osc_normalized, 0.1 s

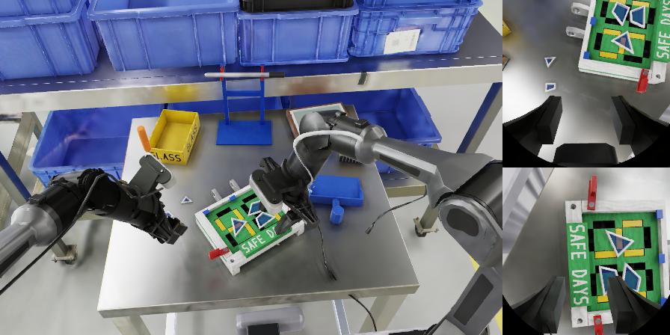R 248 -44 87, -6 35 -94, 89 44 11, 43. L 258 152 99, 36 -38 -85, -77 -64 -3, 55. Camera -196 19 736, 67 -4 -75, -7 -100 -2

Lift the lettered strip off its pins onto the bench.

[-0.002, 0.004, -0.015, -0.014, 0.015, 0.001, -0.03, -0.002, -0.002, 0.001, 0.002, 0.006, 0.000, -0.30]
